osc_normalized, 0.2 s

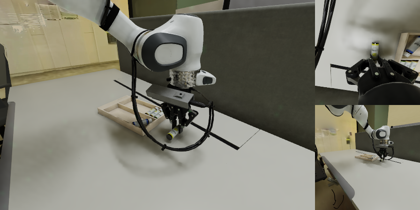R 726 -201 26, 1 0 -100, -20 98 -1, 24. Camera 388 -505 353, 56 69 -46, 77 -64 -1

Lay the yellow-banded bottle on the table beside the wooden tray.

[-0.001, -0.001, -0.007, 0.000, 0.000, 0.000, 1.00]
